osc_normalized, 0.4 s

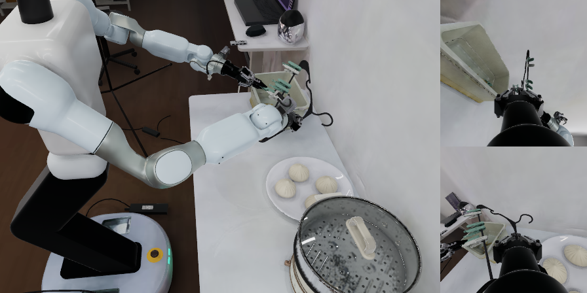R 759 83 188, 64 59 -49, 47 -81 -35, 6. L 659 277 205, 82 -52 -24, 3 -38 93, 13. Camera 357 -862 974, 8 72 -69, 99 -11 0

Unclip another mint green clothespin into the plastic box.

[0.000, 0.000, 0.000, 0.000, 0.000, 0.000, 1.00, 0.171, 0.218, 0.016, 0.010, 0.001, -0.008, -0.24]
